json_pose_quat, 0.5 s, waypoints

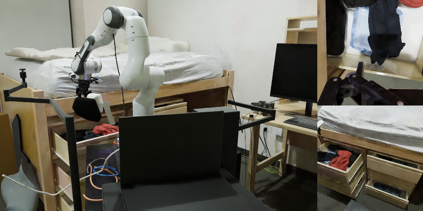R 469 307 -259, 10 8 -99, -84 -53 -13, 88. Camera -1263 260 133, 94 -25 -24, -26 -97 0
{"arm": {"position": [0.469, 0.307, -0.259], "rotation": [0.059, -0.874, 0.482, -0.025], "gripper": 0.088}}

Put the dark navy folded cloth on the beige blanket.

{"arm": {"position": [0.493, 0.325, -0.363], "rotation": [0.040, -0.915, 0.400, -0.016]}}
